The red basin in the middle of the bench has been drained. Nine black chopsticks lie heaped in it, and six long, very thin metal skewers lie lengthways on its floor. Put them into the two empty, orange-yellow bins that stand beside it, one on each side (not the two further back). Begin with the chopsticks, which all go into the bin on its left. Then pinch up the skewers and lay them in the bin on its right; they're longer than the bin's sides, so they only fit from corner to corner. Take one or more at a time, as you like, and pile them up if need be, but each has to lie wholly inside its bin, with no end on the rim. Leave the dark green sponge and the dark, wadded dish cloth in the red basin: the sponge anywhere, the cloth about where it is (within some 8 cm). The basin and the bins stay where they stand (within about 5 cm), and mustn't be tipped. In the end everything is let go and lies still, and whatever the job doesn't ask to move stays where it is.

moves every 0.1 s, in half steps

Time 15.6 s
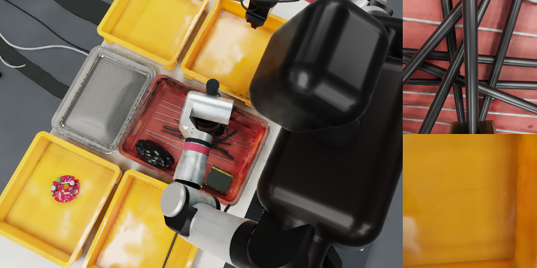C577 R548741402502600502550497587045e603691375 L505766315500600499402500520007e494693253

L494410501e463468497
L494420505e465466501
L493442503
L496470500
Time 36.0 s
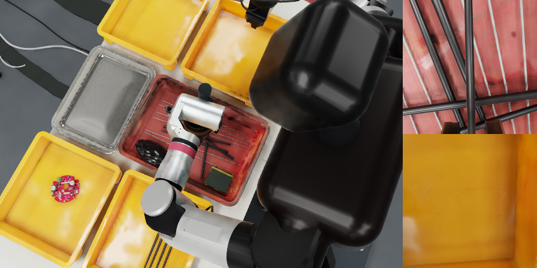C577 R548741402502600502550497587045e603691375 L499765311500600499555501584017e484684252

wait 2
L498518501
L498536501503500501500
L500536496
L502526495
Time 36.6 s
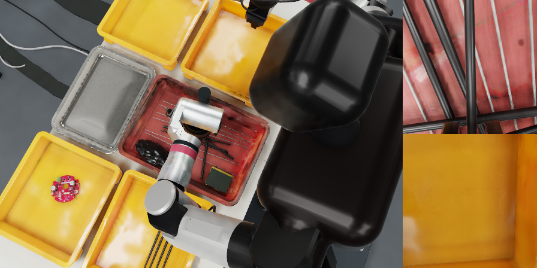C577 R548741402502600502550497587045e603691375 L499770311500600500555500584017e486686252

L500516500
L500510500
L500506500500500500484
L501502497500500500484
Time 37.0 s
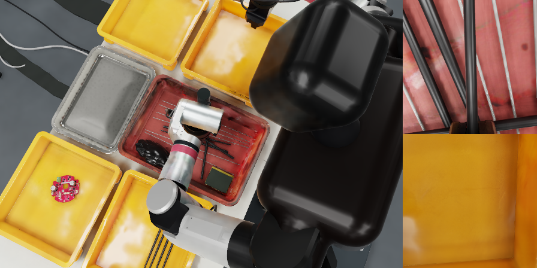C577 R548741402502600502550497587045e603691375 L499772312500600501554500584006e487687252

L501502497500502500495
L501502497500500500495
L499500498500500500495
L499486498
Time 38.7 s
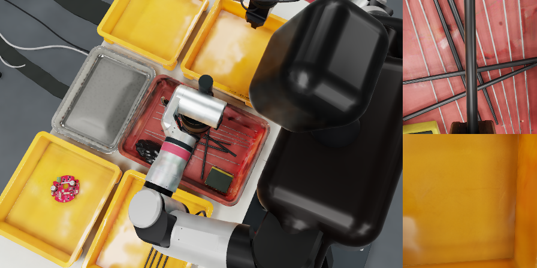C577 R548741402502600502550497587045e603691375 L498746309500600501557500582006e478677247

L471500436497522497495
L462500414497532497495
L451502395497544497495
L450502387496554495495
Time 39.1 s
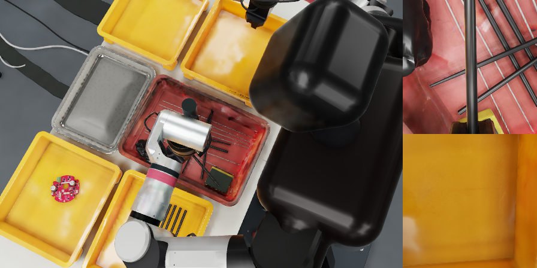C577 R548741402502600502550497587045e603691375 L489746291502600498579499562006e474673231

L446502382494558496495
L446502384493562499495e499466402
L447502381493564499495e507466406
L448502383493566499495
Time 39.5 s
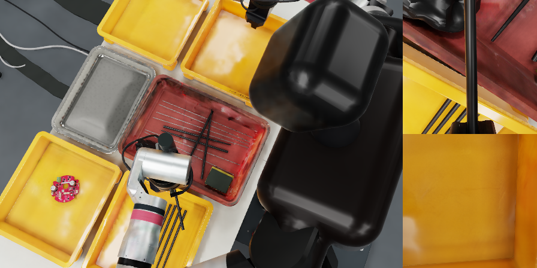C577 R548741402502600502550497587045e603691375 L478746267501600493599500516006e473665211

L448500383491562500495
L450502382491558500495
L450520387494552501495
L452536390495546503495
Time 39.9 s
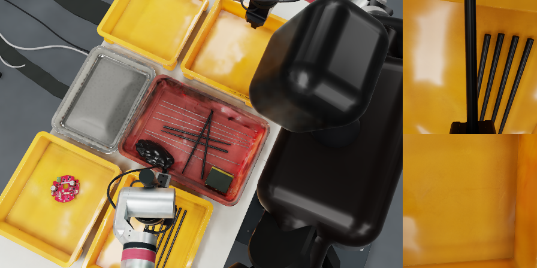C577 R548741402502600502550497587045e603691375 L467749245497599489596500472006e477656197

L465568410494528501495
L475592432496514500495e519542484
L492594464497508499495e516558501
L501586484
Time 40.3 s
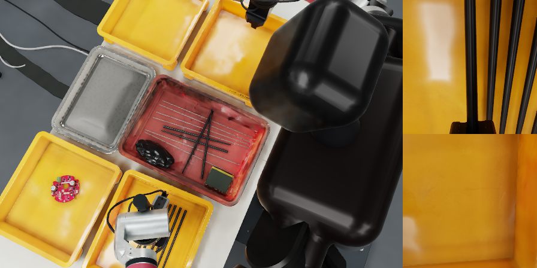C577 R548741402502600502550497587045e603691375 L462766233494599487593500462006e480662193

L504564498
L504544498
L503522501
L503508501
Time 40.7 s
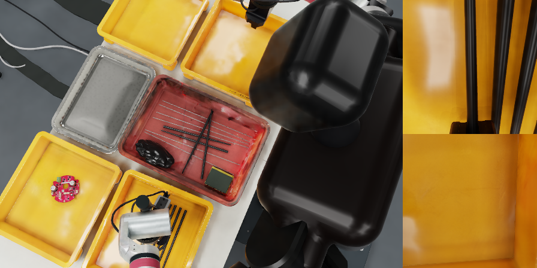C577 R548741402502600502550497587045e603691375 L462773233495599487593500462006e481667196

hold
hold
hold
L503500501502500499514
L503498501500500500511
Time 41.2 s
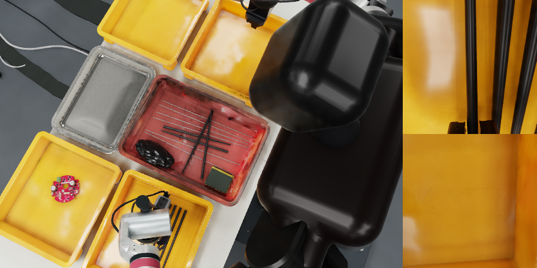C577 R548741402502600502550497587045e603691375 L462773233495599487593500462013e481667195

L502478499500500500507
L499458503
L503426516
L512404530503496501500
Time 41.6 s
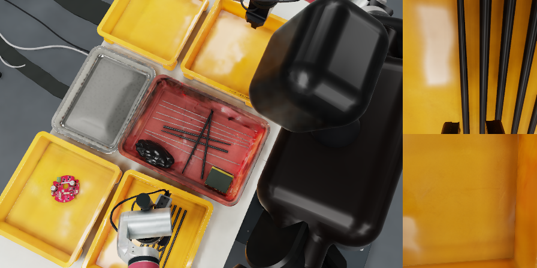C577 R548741402502600502550497587045e603691375 L465763234496599487593499463017e480662194

L531414563506492499500
L547432586506490499500
L564462609508492498500
L568482618510490498500
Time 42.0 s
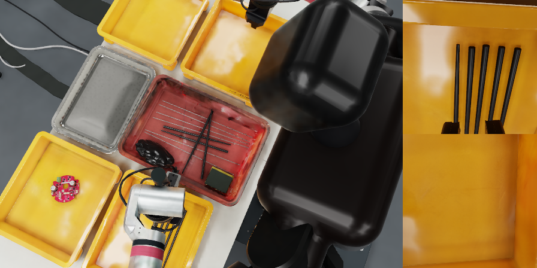C577 R548741402502600502550497587045e603691375 L475752252498599490596499471017e477663200

L573494620512488497500e494572569
L571496619511488499500e502576576
L578500616510488498500
L576498617510488498500
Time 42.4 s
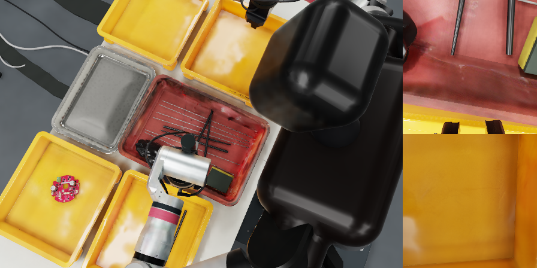C577 R548741402502600502550497587045e603691375 L490751275499600496598500481017e477677216

L572510617508490498500
L572524612508494498500
L555552585
L538574559
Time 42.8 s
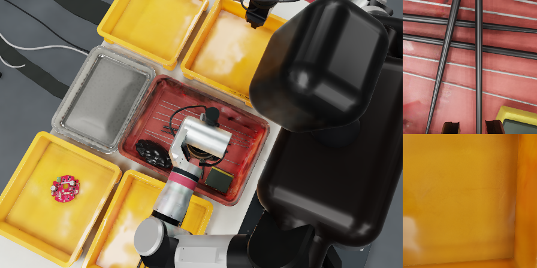C577 R548741402502600502550497587045e603691375 L502759296500600501599500486017e482687234

L522566528
L513548509
L503524501
L502508499e511510499
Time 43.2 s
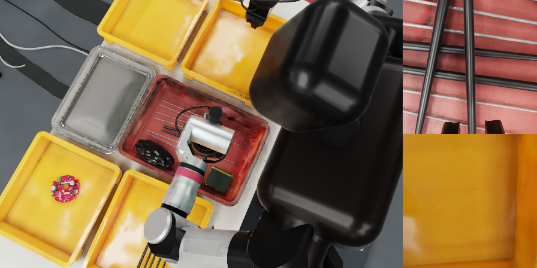C577 R548741402502600502550497587045e603691375 L505767298500600501599500485017e486691237

Le508508498
hold
hold
hold
L500508500
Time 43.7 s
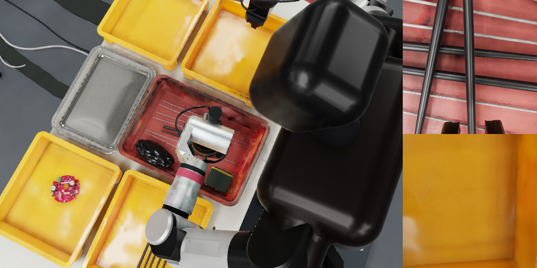C577 R548741402502600502550497587045e603691375 L504768298500600501599500485017e487692237

L500516500498498501500
L502512499
L503512501
L502516499
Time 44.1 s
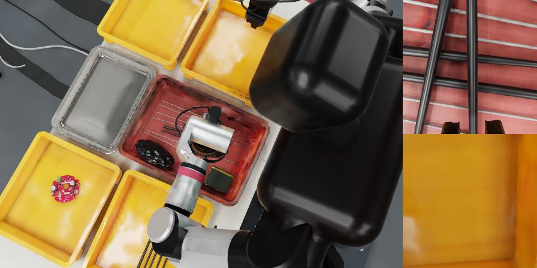C577 R548741402502600502550497587045e603691375 L504770298500600500599500486017e488692238

L501512497
L501514497
L502518499
L504512498
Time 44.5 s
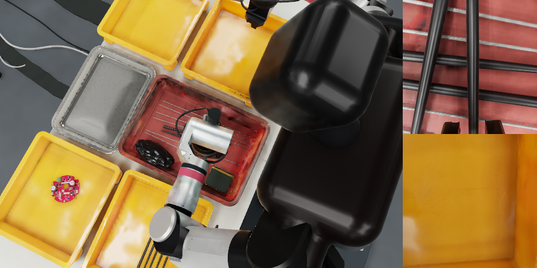C577 R548741402502600502550497587045e603691375 L504773298500600500599500486017e489693238

L502512499
L502518499
L503512497
L502504499
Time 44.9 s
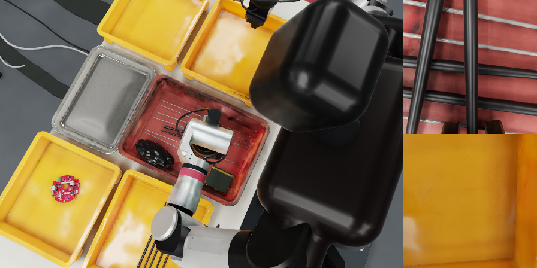C577 R548741402502600502550497587045e603691375 L504775298500600500599500486017e489694238

hold
hold
hold
L502500499501500497484
L502500499501500497484
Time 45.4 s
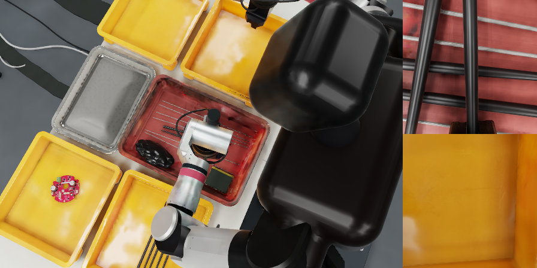C577 R548741402502600502550497587045e603691375 L505775298500600500599500486007e489694238

L499500498500500500494
L500500500500500500494
L500500500500500500495
L500486500
L500470500
L496444502
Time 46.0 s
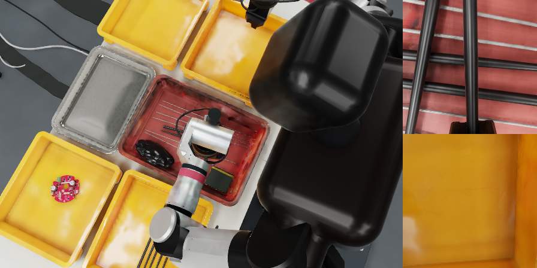C577 R548741402502600502550497587045e603691375 L505771297501600500599499486007e488693238

L495424503
L495412504
L495408504
L495430504
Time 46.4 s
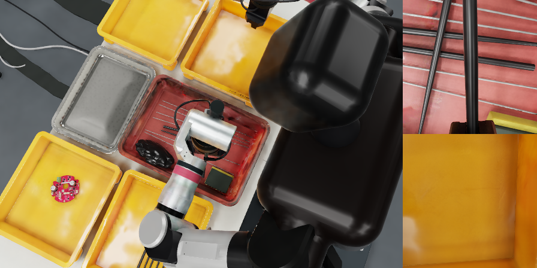C577 R548741402502600502550497587045e603691375 L505754298501600500599499486007e484688237

L495452504
L496478502
L496492502
hold
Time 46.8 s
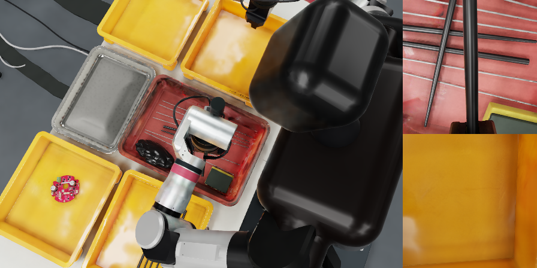C577 R548741402502600502550497587045e603691375 L505750298500600500599500486007e482686237

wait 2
L491490489
L481480478
L460480446
L443486420500502500495e470456415
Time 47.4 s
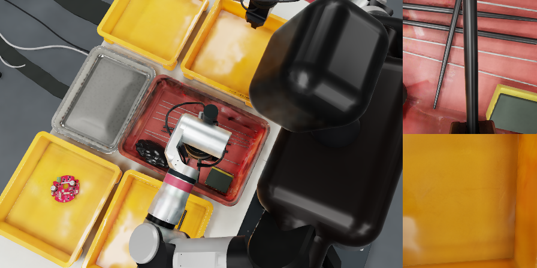C577 R548741402502600502550497587045e603691375 L499746290501600501599499485007e479682229

L432496399496504502495e476446395
L426498391496508502495
L427500389496510502495
L426500387496510502495
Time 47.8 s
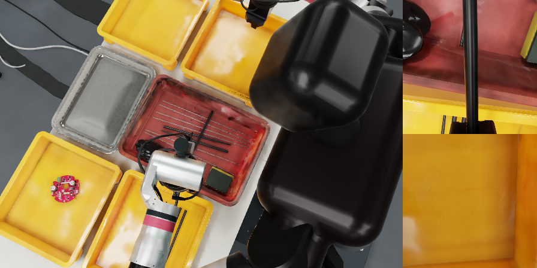C577 R548741402502600502550497587045e603691375 L484746269500600499598500478007e477670207

L428502388496510500495
L426502387496510502495
L424502388496510502495e528446423
L425500385494510501495e532450435
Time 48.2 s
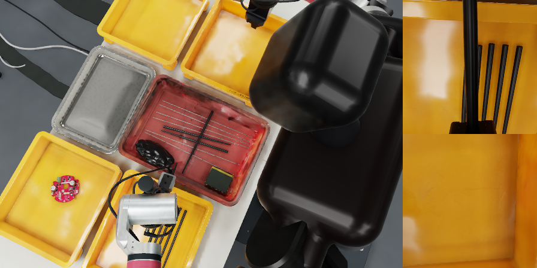C577 R548741402502600502550497587045e603691375 L469746246499600497595500468007e481658191

L428516388496508502495
L430530391496508502495
L445564409496504500495
L459592431496502500495
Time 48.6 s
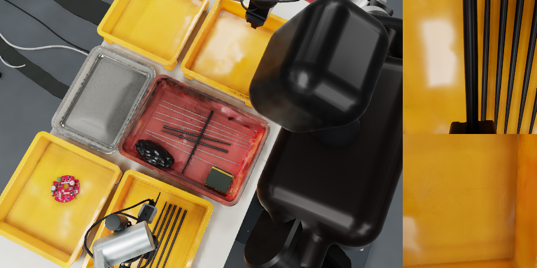C577 R548741402502600502550497587045e603691375 L455755226497600495593500463007e485655185

L484600461
L496594482
L503572497
L505550497
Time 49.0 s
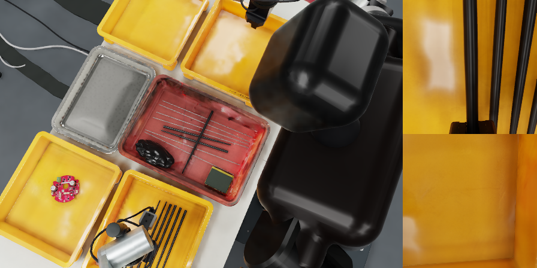C577 R548741402502600502550497587045e603691375 L453771223498600494593500463007e485666188

L503524501
L504508500
hold
hold
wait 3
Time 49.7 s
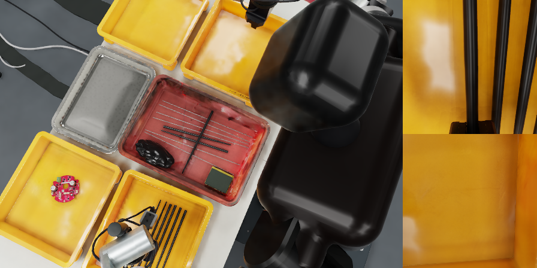C577 R548741402502600502550497587045e603691375 L453773223498600494593500462007e485667189

L502500499500500500514
L502500499502500499511
L500480500500500500507
L499458498
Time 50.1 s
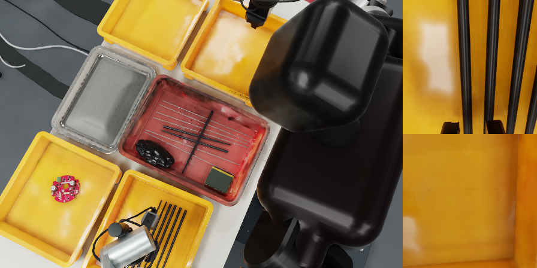C577 R548741402502600502550497587045e603691375 L455771222499600494593499462017e485665188

L500424515
L506400528
L521404561505502502500
L538420586505504502500
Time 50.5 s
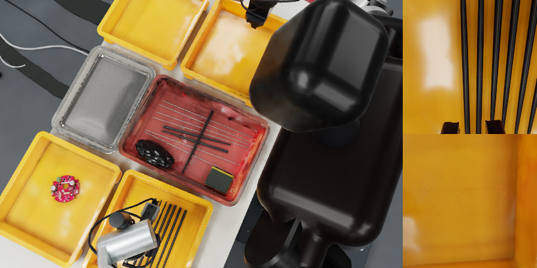C577 R548741402502600502550497587045e603691375 L459754231499600494593499463017e484657186

L550454609504506500500
L553478621504506500500
L562492625505506497500
L562496625506506499500
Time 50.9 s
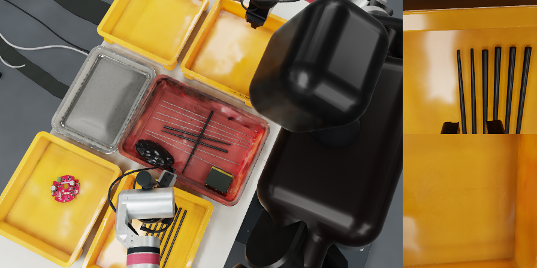C577 R548741402502600502550497587045e603691375 L471749254499600496592500461017e480665197

L562498625506506499500
L564498625504506498500e493572596
L562498625504504498500e500570606
L563498627505504497500
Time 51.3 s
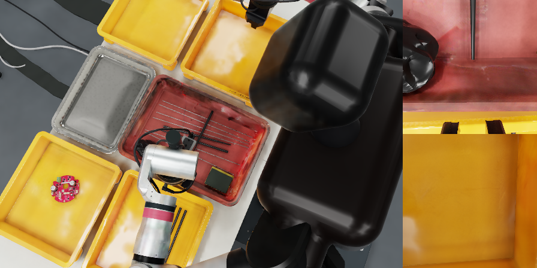C577 R548741402502600502550497587045e603691375 L484749279500600498591500459017e478679216

L560516620
L559534614
L545560583
L530578556
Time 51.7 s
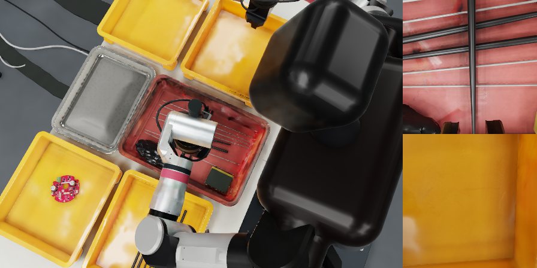C577 R548741402502600502550497587045e603691375 L493759299500600500591500458017e483687236

L515568524
L510550508
L501526502
L504508498
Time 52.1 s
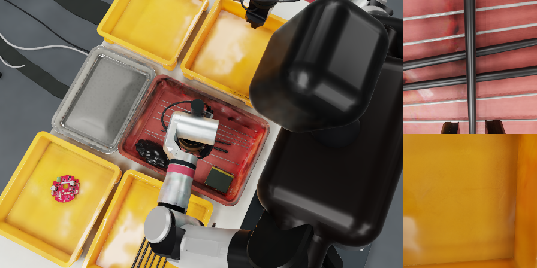C577 R548741402502600502550497587045e603691375 L495767301500600499591500457017e486691239

hold
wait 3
L500508500
L500516500502500499500
L500512500
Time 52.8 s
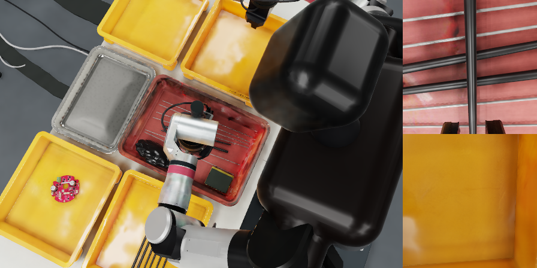C577 R548741402502600502550497587045e603691375 L495769301500600500590500457017e487691239

L500512500
L501516502
L503520501
L503520501
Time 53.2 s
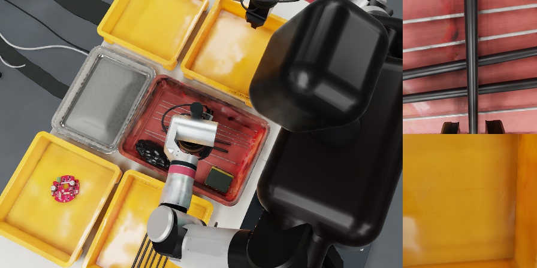C577 R548741402502600502550497587045e603691375 L495772301500600500590500457017e488692240

L502520499
L502520499
L503512501
L503504501
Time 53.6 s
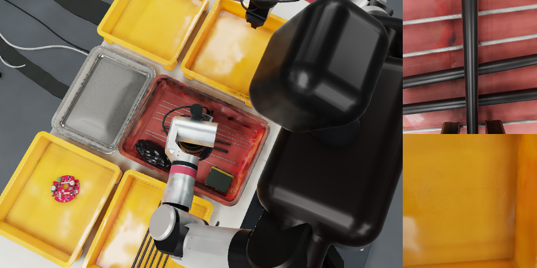C577 R548741402502600502550497587045e603691375 L495775301500600500590500457017e489693240

hold
hold
hold
L500500500500502500483
L500500500500500500483
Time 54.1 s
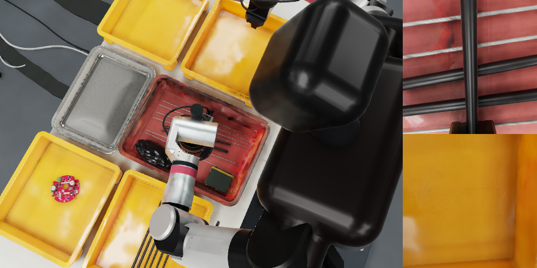C577 R548741402502600502550497587045e603691375 L495775301500600500590500457006e489693240

L500500500500500500495
L500500500500500500495
L500500500500500500495
L500486500
L500472500
L496444502
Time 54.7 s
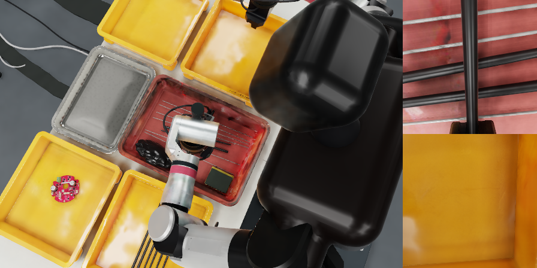C577 R548741402502600502550497587045e603691375 L496771301501600500590499457006e488692239

L495426503
L494416505
L495412503
L495432503
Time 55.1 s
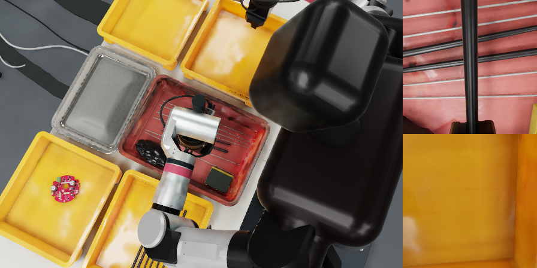C577 R548741402502600502550497587045e603691375 L496755301501600500590499457006e483687238

L495454503
L496476500
L496490502
L498498501
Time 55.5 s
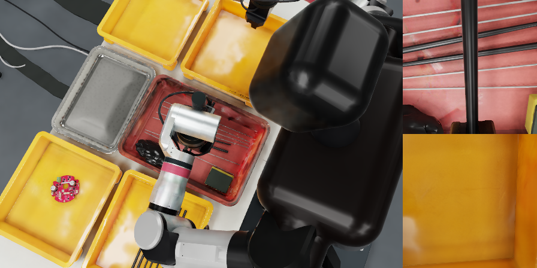C577 R548741402502600502550497587045e603691375 L495751301500600500590500457006e481685238

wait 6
L492488488
L485480476
L464482446
L452488419
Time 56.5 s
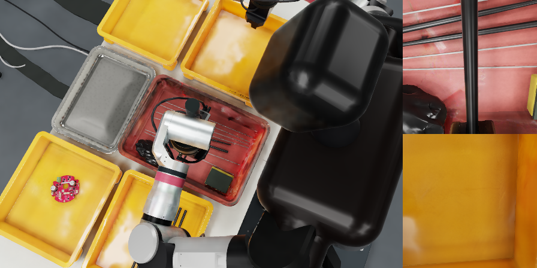C577 R548741402502600502550497587045e603691375 L490748294500600501590500457006e479682230

L441496395
L438500390500496500495e492456387
L434502385
L434502385
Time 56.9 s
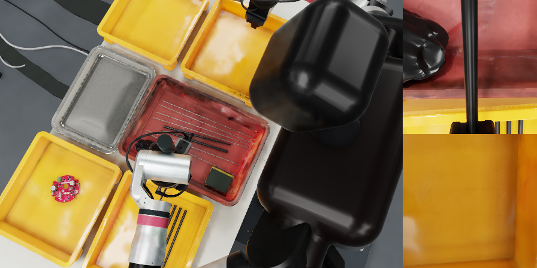C577 R548741402502600502550497587045e603691375 L477747272500600501591500458006e478673208

L436502384500496500495
L436502384500494500495
L435502383498494501495
L435502383497494499495
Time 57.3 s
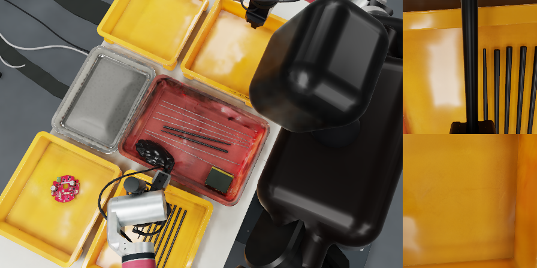C577 R548741402502600502550497587045e603691375 L464747249500600502591500459006e482662191

L436516386e529468449
L438532390e526486461
L455566408498494501495
L465590428
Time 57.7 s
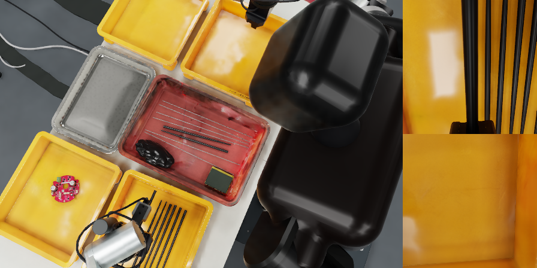C577 R548741402502600502550497587045e603691375 L452753231499600501592501462006e486659185

L488596459
L498590481
L503568497
L505548497
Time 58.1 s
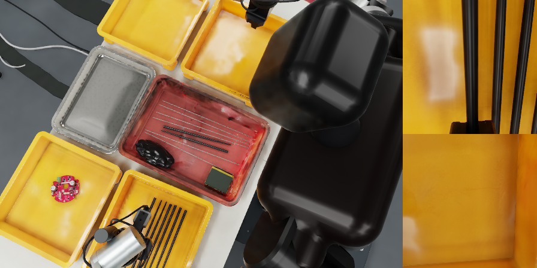C577 R548741402502600502550497587045e603691375 L449772225500600501593501462006e487670188

L504524498
L504510498
L504502498
L504502498
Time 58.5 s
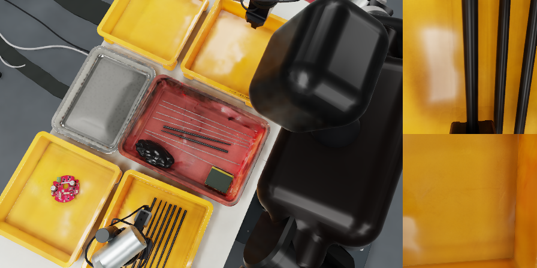C577 R548741402502600502550497587045e603691375 L450773226500600501593501462006e487671189

L504502498
L503502497
L501502497
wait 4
L500500500500500500519
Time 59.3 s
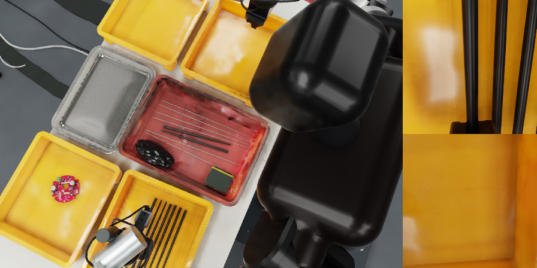C577 R548741402502600502550497587045e603691375 L450774225500600501593500462006e487671189

L500498500500500500519
L500478500500500500513
L500458500
L498420505500496500500
